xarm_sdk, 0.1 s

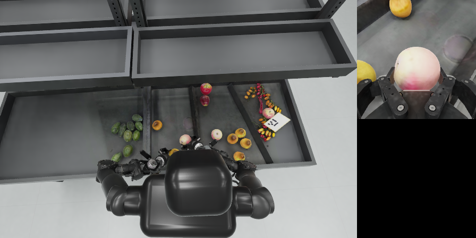R 369 -6 86, 47 48 -74, 71 -70 0, 79. L 270 78 94, 43 -47 -77, 74 68 0, 65. Camera 23 24 1333, 38 2 -92, 2 -100 -1
right.set_servo_cartesian([369.1, -5.6, 85.9, -179.7, -42.1, 45.0])
right.set_gripper_position(769)
left.set_servo_cartesian([269.7, 78.2, 94.2, -179.8, 39.2, 132.7])
left.set_gripper_position(635)

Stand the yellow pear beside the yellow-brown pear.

right.set_servo_cartesian([370.7, -8.0, 88.1, -179.8, -42.3, 44.9])
right.set_gripper_position(375)
left.set_servo_cartesian([269.2, 77.4, 94.7, -179.8, 39.3, 132.7])
left.set_gripper_position(244)
